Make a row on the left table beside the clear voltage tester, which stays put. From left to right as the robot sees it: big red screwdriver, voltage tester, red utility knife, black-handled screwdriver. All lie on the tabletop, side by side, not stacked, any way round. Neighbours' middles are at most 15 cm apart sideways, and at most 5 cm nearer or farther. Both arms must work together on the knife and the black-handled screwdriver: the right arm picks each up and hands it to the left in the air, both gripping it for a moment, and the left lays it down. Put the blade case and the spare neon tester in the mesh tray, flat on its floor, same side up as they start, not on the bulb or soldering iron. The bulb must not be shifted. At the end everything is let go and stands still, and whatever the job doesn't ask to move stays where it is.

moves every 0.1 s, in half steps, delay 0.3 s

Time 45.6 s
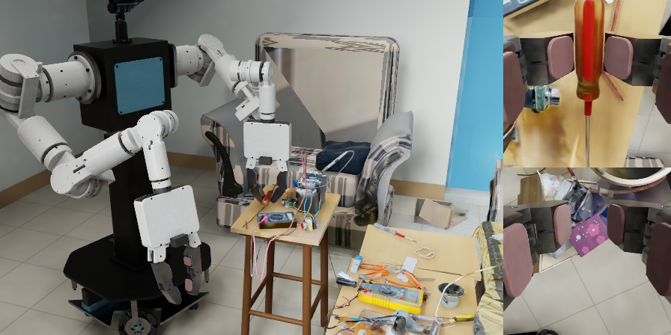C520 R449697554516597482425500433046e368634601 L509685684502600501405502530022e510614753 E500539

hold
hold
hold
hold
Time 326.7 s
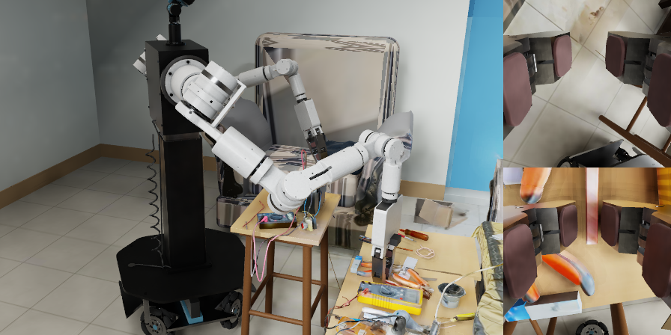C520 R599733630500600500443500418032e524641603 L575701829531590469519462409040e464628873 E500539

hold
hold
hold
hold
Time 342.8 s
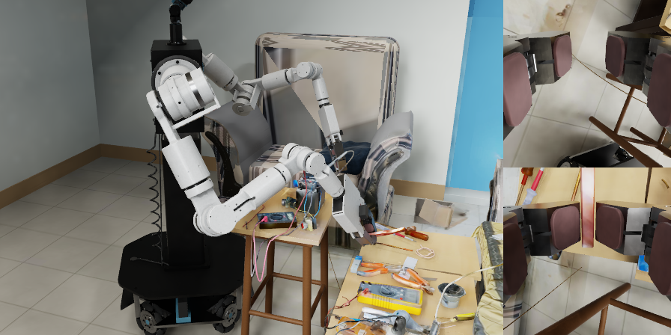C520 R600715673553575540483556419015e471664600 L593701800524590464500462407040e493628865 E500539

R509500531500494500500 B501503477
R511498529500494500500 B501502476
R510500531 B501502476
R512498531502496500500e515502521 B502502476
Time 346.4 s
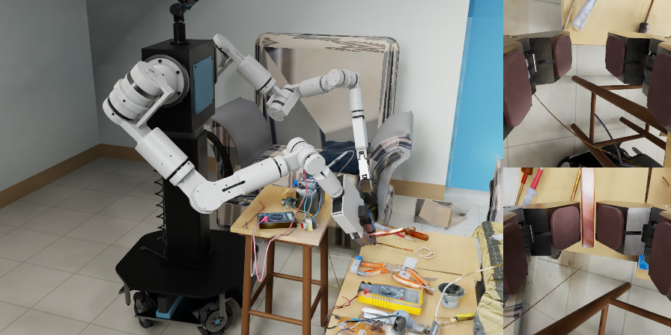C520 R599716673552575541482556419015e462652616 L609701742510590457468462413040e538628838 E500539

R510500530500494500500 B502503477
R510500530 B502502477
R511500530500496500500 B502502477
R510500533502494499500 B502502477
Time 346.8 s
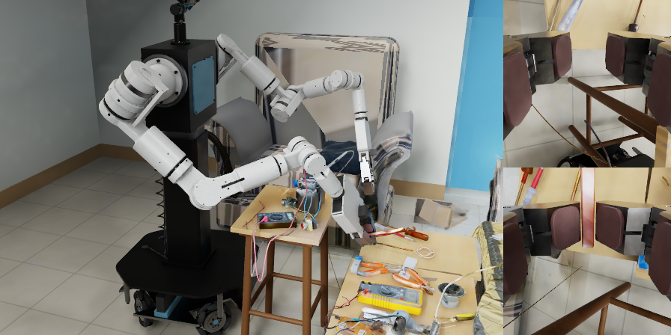C520 R599716673552575541483556419015e461650618 L610701735508590457464462415040e542628834 E500539

R511498530500494500500 B502503476
R509500529500494500500 B502503476
R510498530500494500500 B502503476
R510500530500494500500e517490524 B502502477
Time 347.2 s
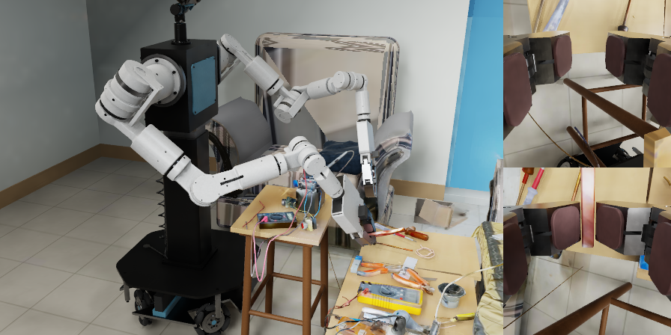C520 R599716673552575541482556419015e461648620 L610701728507590457461462416040e546628830 E500539

R511498532e517490524 B502502476
R512498532500496500500 B502502477
R511500530500494500500 B501503477
R510498531500494500500 B501503476
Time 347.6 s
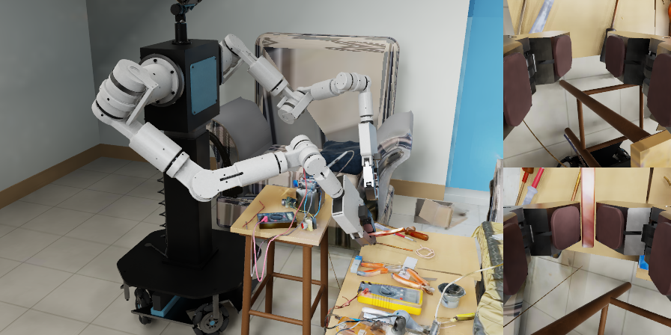C520 R599716674552575541482557419015e460646623 L610701722505590457457462418040e550628826 E500539

R510500530500494500500 B502503477
R510500530 B502502476
R511500530500496500500 B502502476
R510498533500494500500 B502502476
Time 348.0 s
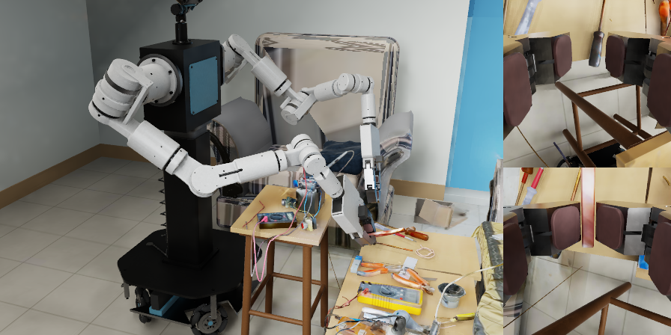C520 R599716674552575541483556419015e460643625 L609701715503590456454462419040e554628821 E500539

R511498530500494500500 B502503477
R512498530500494500500 B502503477
R506498517 B501502482
R503498505 B501502488
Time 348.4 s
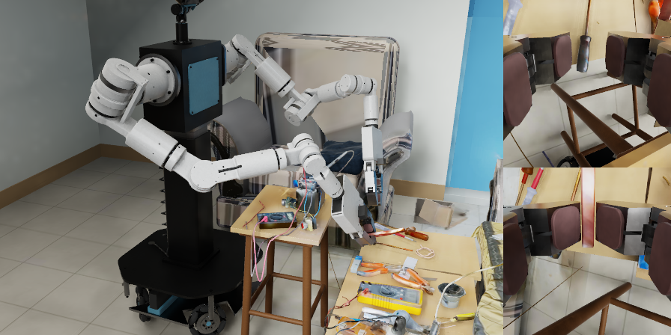C520 R599716673552575541482556419015e459640628 L609701708501590456451462421040e558628817 E500539

B501501492
hold
hold
hold
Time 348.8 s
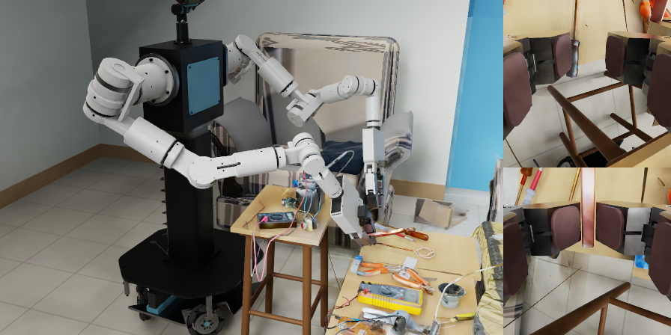C520 R598715671553575540481556420015e458638629 L608701703500590456449462423040e560628813 E500539

hold
hold
L501498484487502500510
L502494468474504502510
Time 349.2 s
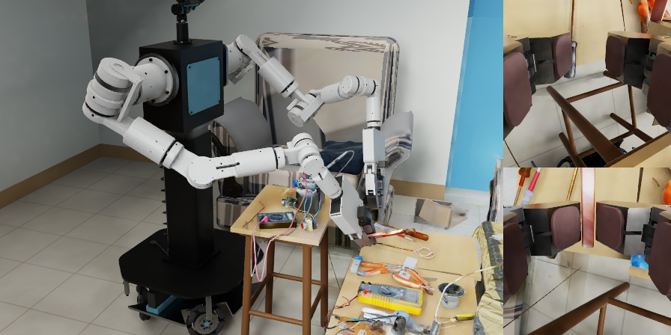C520 R598715671553575540481556420015e457638629 L608701703500590456449462423040e560629814 E500539

L501496459464506505500
L503494449455506505500
L505498448454504506500
L505498448456506507500
L501504445464504505500
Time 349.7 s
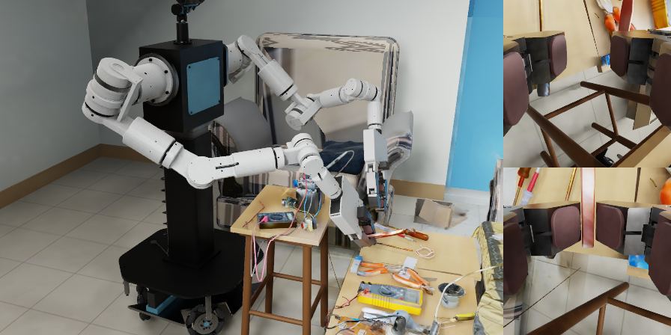C520 R598715670553575540481556420015e457638629 L608697692495575434445443439049e557635818 E500539

L500510444473502505500
L494518449484502504500
L494522454492500502500
L496518457
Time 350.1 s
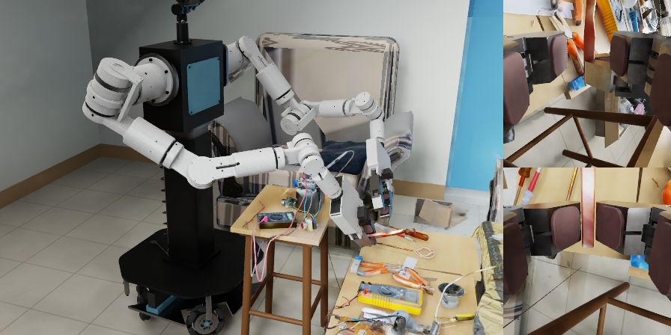C520 R598715671553575540481556420015e457638629 L609699681491555417445427459050e552641819 E500539

L495520464
L497510481
L497502495
hold
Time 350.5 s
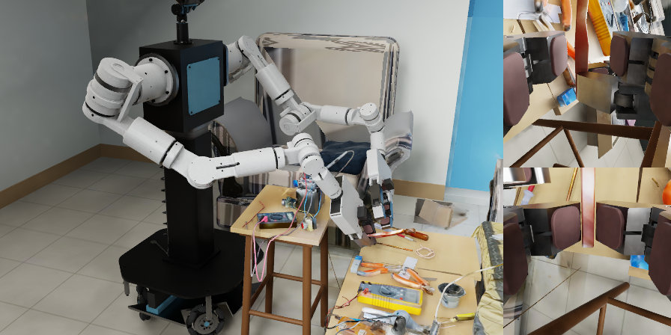C520 R598715671553575540481556420015e457638629 L608703673490551415446425461050e551641813 E500539

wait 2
L502508495
L503518492
L501518488
L501514484
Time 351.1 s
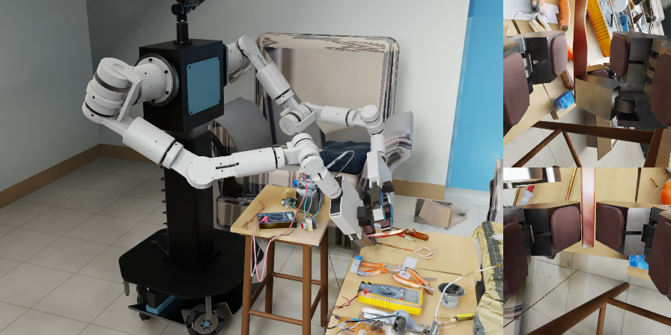C520 R598715670553575540481556420015e457638629 L608704671490552415446426461050e551640810 E500539

L500512482
L498510483
L496508484
L498508483
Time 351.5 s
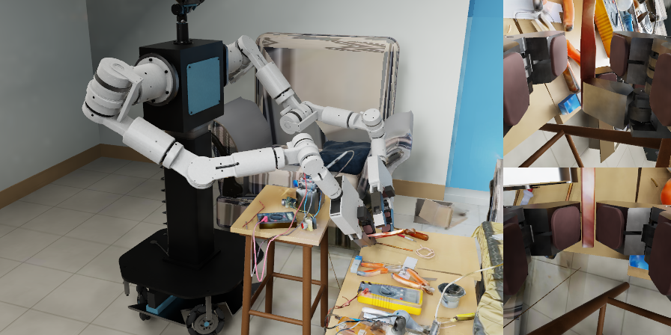C520 R598715670553575540481556420015e457638629 L608708668490552415445426461050e552638807 E500539

L499504489
hold
hold
hold
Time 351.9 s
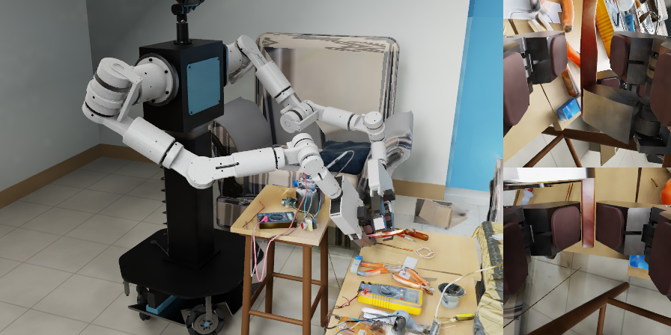C520 R598715670553575540481556420015e457638629 L608709666490552415446426461050e552637804 E500539

L500500500498500501487
L500500500498500501487
L499502498
hold
L501500497
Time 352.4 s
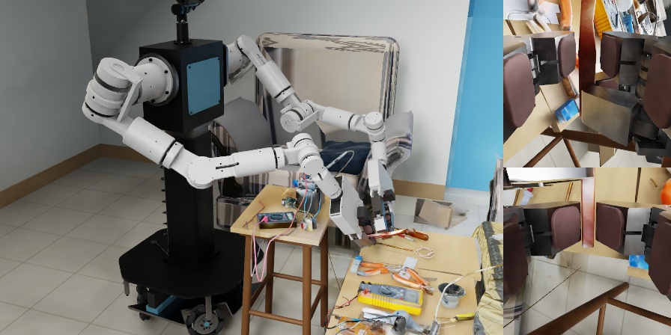C520 R598715670553575540481556420015e457638629 L608709665490551415446425462037e552637804 E500539

hold
L499500498
L499502498
hold
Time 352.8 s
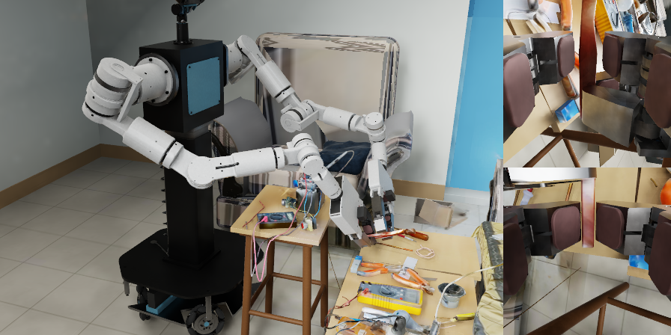C520 R598715670553575540481556420015e457638629 L608709665490551415446425462036e552636803 E500539

hold
hold
hold
L497502499
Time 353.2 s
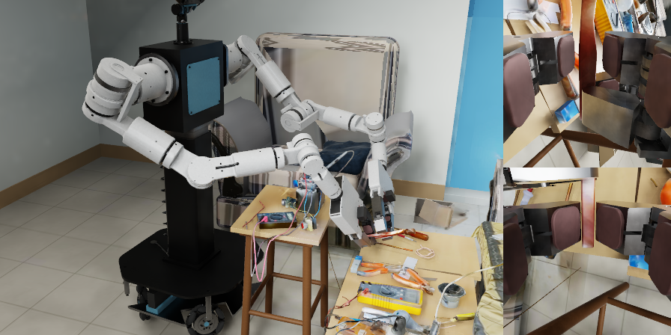C520 R598715670553575540481556420015e457638629 L608709665490551415446425462036e552636803 E500539

hold
L498502501
L497502499
L497502499
L496504502
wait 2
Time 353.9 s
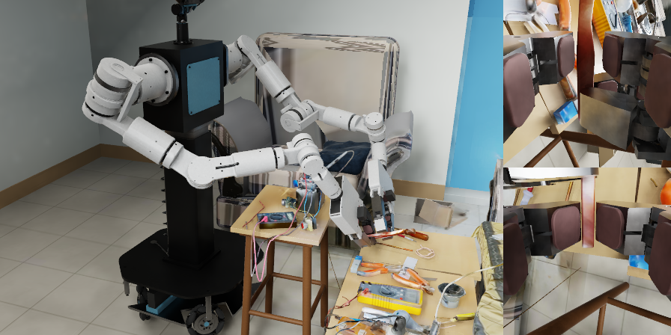C520 R598715670553575540481556420015e457638629 L607709665490551414446425462036e552636803 E500539

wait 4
L502502499
L503502501
hold
L501502502
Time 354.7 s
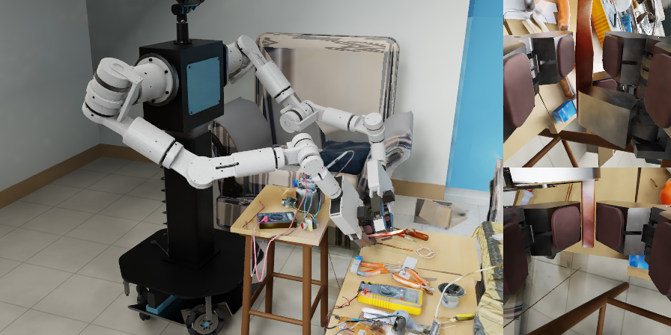C520 R598715670553575540481556420015e457638629 L607710665490551414446425462036e552637803 E500539

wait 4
L500500500500500500495
L500502500500500500495
hold
hold
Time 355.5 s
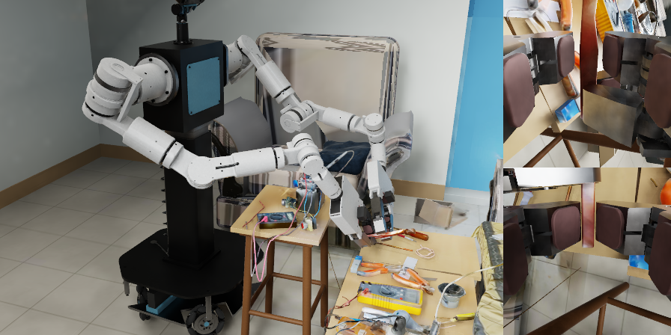C520 R598715670553575540481556420015e457638629 L607710665490551414446425462029e552637803 E500539

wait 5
L500500500500500500491
L500500500500500500492
hold
hold
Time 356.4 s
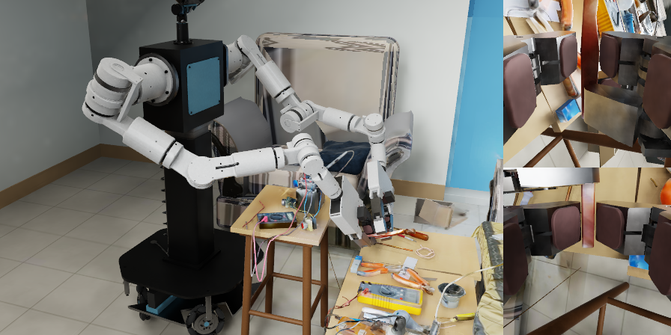C520 R598715671553575540481556420015e457638629 L607710665490551414446425462024e552637803 E500539

hold
hold
hold
hold
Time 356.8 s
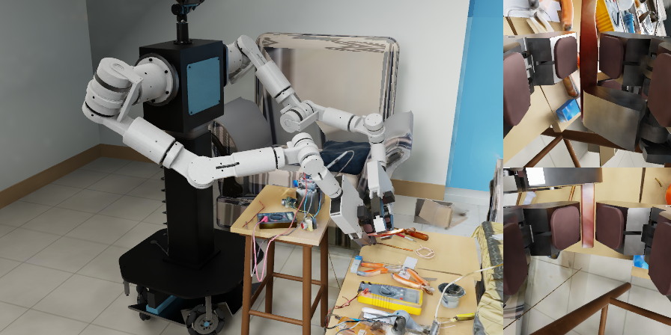C520 R598715671553574540481557420015e457638629 L607710665490551414446425462022e552637803 E500539

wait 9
R500502500500500500533
R500502500500500500533
R500502500500500500510
Re499492476
Re499490471
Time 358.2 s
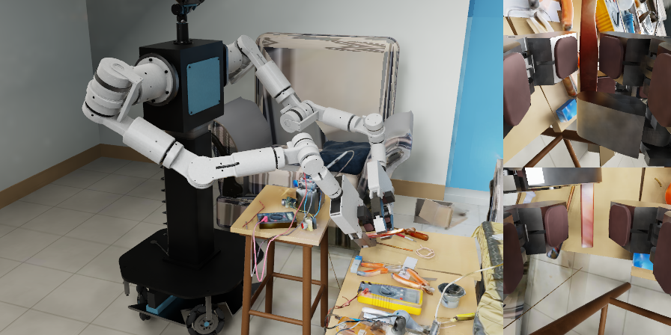C520 R598715671553574540481557420049e457638628 L607710665490551414446425462022e552637803 E500539

R498504492
R492492497
R486482494
R485480492
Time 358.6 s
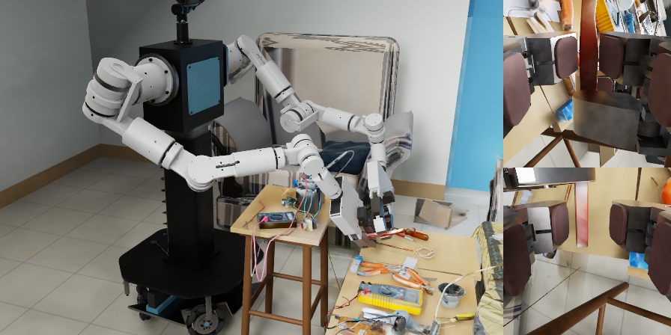C520 R598716670553575539481556419048e457637625 L607710665490551414446425462022e552637803 E500539

R487490493e492492462
R488488495e491490460
R481488489
R480484492
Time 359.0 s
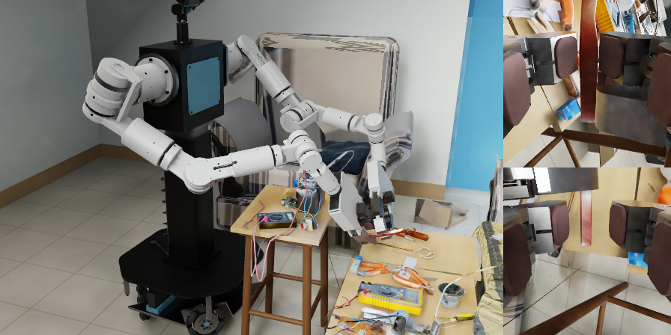C520 R596711669554574540481557420048e456638622 L607710665490551414446425462022e552637803 E500539

R481486494
R481484494
R484494499
R489496497 L500500504504500500500
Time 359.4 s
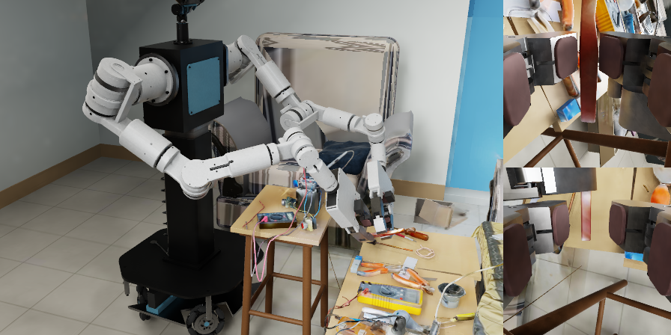C520 R594706666554574540482556419048e454638617 L607710665490551414446425462022e552637803 E500539

R488492490 L501502506
R486488487 L502500508504502498500
R487490488 L503500510505502497500
R489490488 L503500510
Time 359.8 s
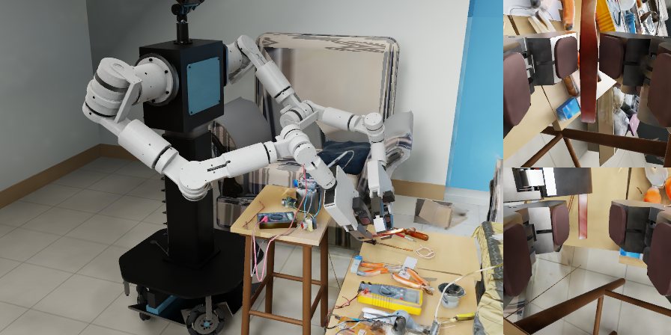C520 R592704663554575539481556419048e452638615 L607710666490552415446425461022e552637804 E500539

R493492486 L504500516510500497500
R496496484 L507502523514500497500
R499496485 L506502524513502495500
R496502493 L506502526513502495500
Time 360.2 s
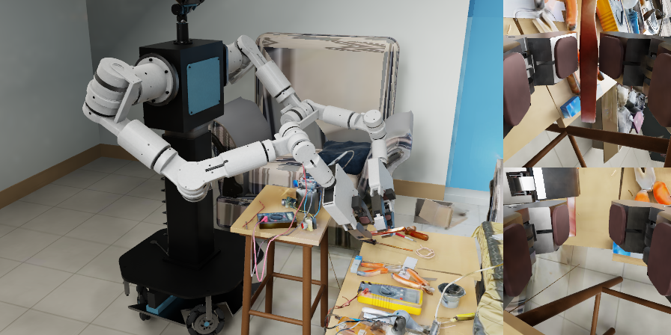C520 R591700659554574540481556419048e452637612 L608710668490557418445428457022e553636805 E500539

R496504505 L507500528515502494500
R493506508 L507500528515502494500
R494508510 L505500522513502495500
R494508510 L506502524513502495500
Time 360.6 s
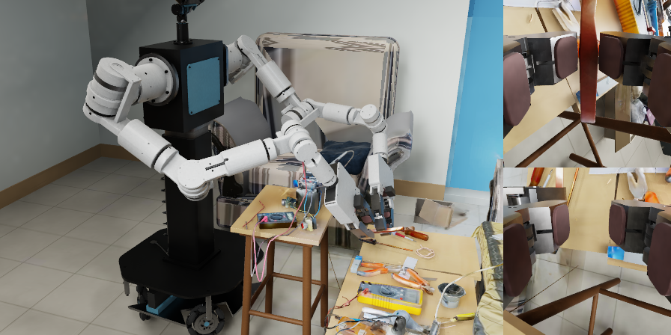C520 R592699656554574540482556419048e452635611 L609711674491565425443435450022e554635807 E500539

R494506510501498502505 L506500526513502495500
R496504505 L509500527513502495500
R497502504 L506500521513502495500
R499504503 L506500524513500495500
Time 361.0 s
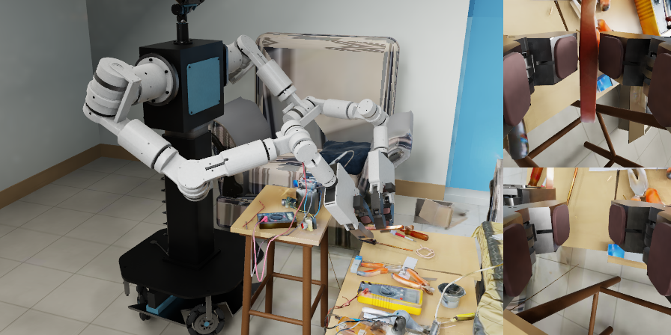C520 R591699656553575540482556420048e452635610 L610711679492573432440442445022e556633807 E500539

L506500526513500495500
L507502528515502494500
L507502523513502495500
L506500521512502496500
